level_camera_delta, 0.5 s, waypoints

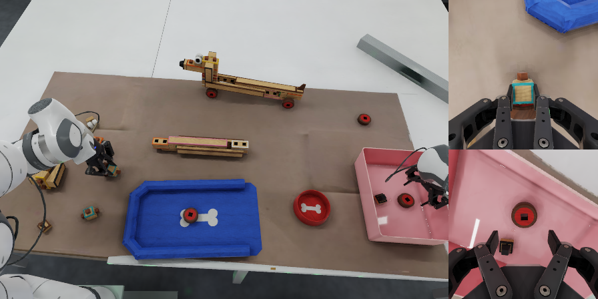R 661 891 362, -2 100 0, 41 1 -91, 77. L -392 931 467, 26 96 -6, -24 0 -97, 31. Camera 975, 2 86 51, 100 -2 0

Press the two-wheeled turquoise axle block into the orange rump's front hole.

R510511503500500497501 L500500500500500500469
